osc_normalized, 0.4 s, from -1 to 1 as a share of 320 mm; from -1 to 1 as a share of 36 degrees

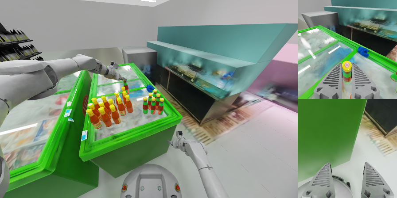R 435 -220 -78, 48 2 -88, 2 -100 -1, 119. L 851 269 359, 70 -31 -65, -41 -91 -1, 34. Base. Camera 60 24 761, 77 0 -64, 0 -100 0

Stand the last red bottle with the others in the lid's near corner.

[0.000, 0.000, 0.000, 0.000, 0.000, 0.000, -0.98, 0.000, 0.001, -0.005, 0.000, 0.000, 0.000, 1.00, 0.000, 0.000, 0.000]
